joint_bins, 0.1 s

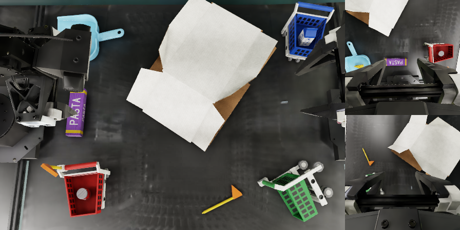R joints -2 -41 31 1 64 -2, 1 -204 312, 0 58 -81, 100 1 0, 64. L joints 1 -28 20 -1 82 1, 1 202 298, -1 -27 -96, -100 1 1, 64. Camera -165 8 802, 24 3 -97, 1 -100 -3

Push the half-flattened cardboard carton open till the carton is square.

129 140 117 127 146 130 239 128 127 129 128 127 128 236
